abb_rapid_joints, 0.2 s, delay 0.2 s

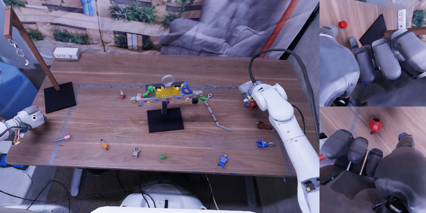R joints -34 -43 -20 -91 -67 6 50, 643 -364 96, 2 -37 -93, -99 9 -6, 53, tips -56 -133 242, -51 -195 241, -19 -135 143, 4 -133 146, 21 -137 140. L joints 51 63 11 -58 113 -22 39, 510 646 30, 49 67 -56, 81 -59 2, 29, tips -81 147 216, -80 184 217, -35 141 113, -14 141 110, 7 145 107. Camera 30 10 881, 58 4 -81, 6 -100 0
T_ROB_R: MoveAbsJ [-34.0,-42.6,-19.7,-90.6,-66.9,6.1,49.9], vmax, fine, tool0;
T_ROB_R: g_MoveTo 53.3;
T_ROB_R: Set_thumb [-55.6,-132.6,241.7];
T_ROB_R: Set_index [-51.1,-195.4,241.3];
T_ROB_R: Set_middle [-18.8,-135.2,143.3];
T_ROB_R: Set_ring [4.3,-132.6,146.1];
T_ROB_R: Set_little [21.2,-136.8,139.7];
T_ROB_L: MoveAbsJ [50.9,63.3,10.8,-58.3,113.5,-22.2,39.0], vmax, fine, tool0;
T_ROB_L: g_MoveTo 28.7;
T_ROB_L: Set_thumb [-80.5,147.0,216.0];
T_ROB_L: Set_index [-80.1,184.4,216.7];
T_ROB_L: Set_middle [-35.0,141.5,113.4];
T_ROB_L: Set_ring [-13.6,141.3,109.5];
T_ROB_L: Set_little [7.1,145.1,107.2];

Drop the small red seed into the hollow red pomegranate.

T_ROB_R: MoveAbsJ [-21.8,-36.9,-21.7,-71.2,-65.0,7.3,51.7], vmax, fine, tool0;
T_ROB_R: g_MoveTo 55.7;
T_ROB_R: Set_index [-51.1,-195.3,241.3];
T_ROB_R: Set_middle [-18.8,-135.1,143.4];
T_ROB_R: Set_ring [4.3,-132.6,146.2];
T_ROB_L: g_MoveTo 31.2;
T_ROB_L: Set_index [-80.0,184.2,216.6];
T_ROB_L: Set_little [7.1,145.2,107.1];
